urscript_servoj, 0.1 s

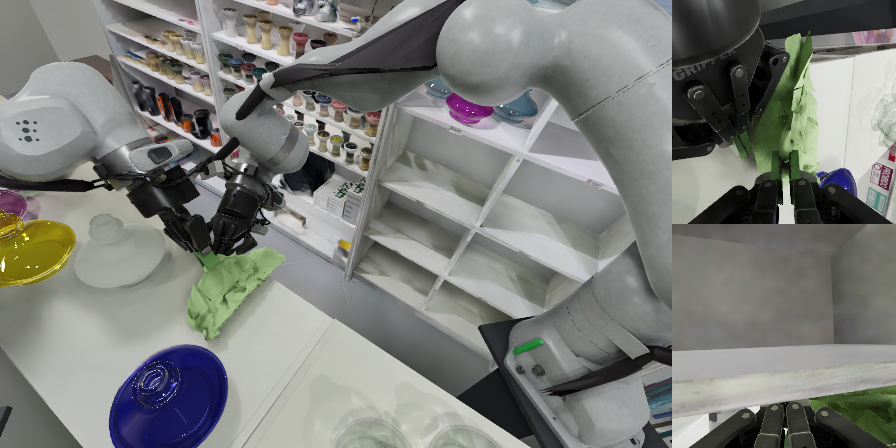R joints 27 64 25 -81 41 107 46, 269 115 14, -82 41 -40, -44 -90 0, 0. L joints 44 55 -71 -146 25 148 -1, 250 111 69, -46 -46 -76, -55 -52 65, 9. Camera -112 2 538, 65 -21 -72, -20 -97 10
servoj([0.4772, 1.1095, 0.4306, -1.4136, 0.7156, 1.8746, 0.8047]) # right
rq_move(254) # right
servoj([0.7645, 0.9536, -1.2345, -2.5470, 0.4389, 2.5838, -0.0219]) # left
rq_move(228) # left

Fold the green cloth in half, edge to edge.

servoj([0.4784, 1.1122, 0.4260, -1.4175, 0.7127, 1.8781, 0.8053]) # right
servoj([0.7681, 0.9387, -1.2424, -2.5510, 0.4375, 2.5769, -0.0321]) # left
rq_move(189) # left
